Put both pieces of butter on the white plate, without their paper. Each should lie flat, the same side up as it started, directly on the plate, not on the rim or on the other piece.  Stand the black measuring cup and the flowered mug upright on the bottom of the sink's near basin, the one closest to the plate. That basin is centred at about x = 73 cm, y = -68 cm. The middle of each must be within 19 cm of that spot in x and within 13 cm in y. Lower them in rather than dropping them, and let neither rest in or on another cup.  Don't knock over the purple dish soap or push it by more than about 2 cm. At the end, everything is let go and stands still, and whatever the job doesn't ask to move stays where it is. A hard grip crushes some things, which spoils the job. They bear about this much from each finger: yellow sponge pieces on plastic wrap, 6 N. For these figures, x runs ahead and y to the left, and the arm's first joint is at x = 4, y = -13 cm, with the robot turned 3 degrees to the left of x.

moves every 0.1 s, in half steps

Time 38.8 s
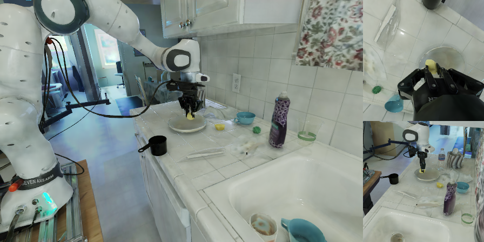C523 R509585458497600500423498564029e417475397

R481522571500504494500
R482528576500504494500
R482532584500504494500
R491530574500502494500
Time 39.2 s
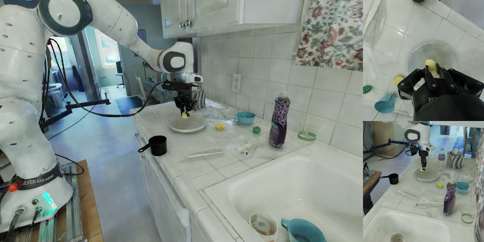C523 R504587467498600500424498565029e417476400

R496542569
R503550559
R506554553501504496500
R508554548501504496500
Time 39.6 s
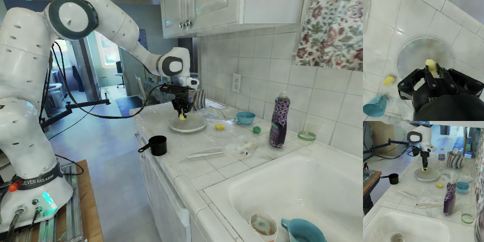C523 R500593475497600499424499565029e418479404

R509546544502504494500
R513532535502502494500
R514528526502502494500
R515524521502502494500
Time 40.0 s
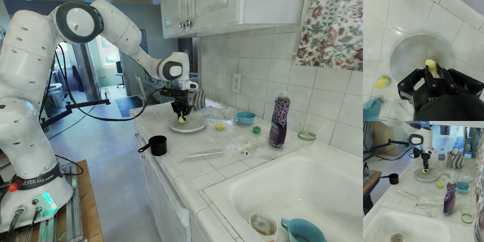C523 R499597478497600499424499565029e420481406

R516526519502502494500
R516528519502502494500
R516530519502502494500
R516530519502502494500
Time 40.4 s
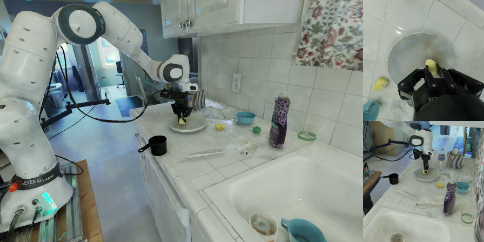C523 R499600479497600499424499565029e421482407

R514528518503502495500
R514520516503502495500
R514514516502502494500
R515510514502502494500
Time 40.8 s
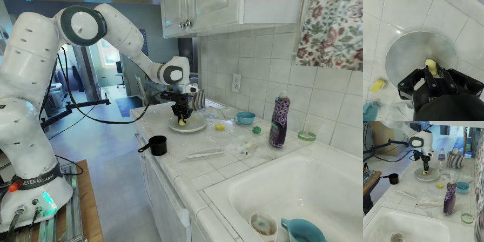C523 R499602479498600499424499565029e422483408

R515508514502502494500
R513508514502502494500
R511508513
R508508510
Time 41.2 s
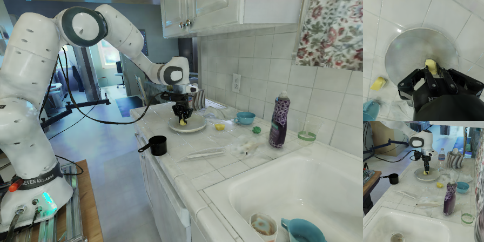C523 R501602480500600499424500565029e422483408

R505506505
R503504503
hold
hold
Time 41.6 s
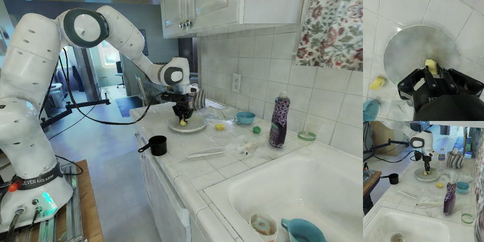C523 R501603481500600499424501565029e423484409

hold
hold
R499500498500500500519
R499500498500500500519
R499500498500500500516
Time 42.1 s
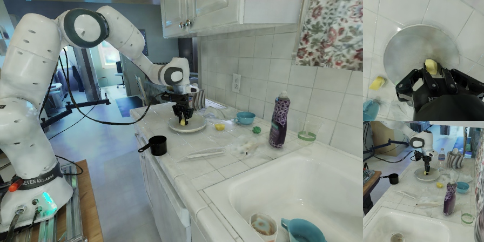C523 R501603481500600499424501565044e423484409

R499498498502500501507
hold
hold
R497498497
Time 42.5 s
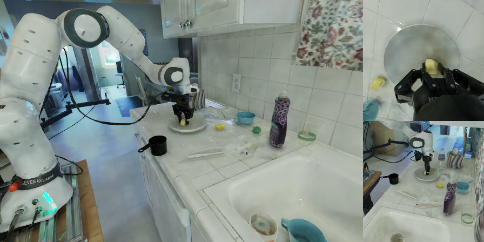C523 R502603481500600500425500566048e423484408

R497500497
R496500499
R496500499
R496500499
R497500497
R497498497
R497498497
R496496499
R498496499
R498496499
R498496499
R498496499
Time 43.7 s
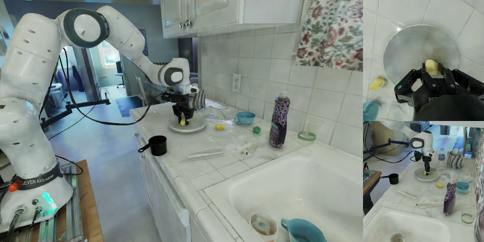C523 R501603481500600500425500566048e423484408

R498496499
hold
hold
hold
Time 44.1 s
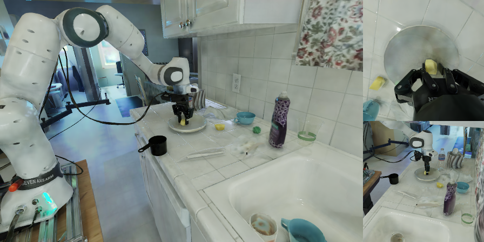C523 R501603481500600501424500565048e422483408

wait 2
R501478498
R501454498
R493416486496506501490
R487386472493510502490
R472376441490524506493
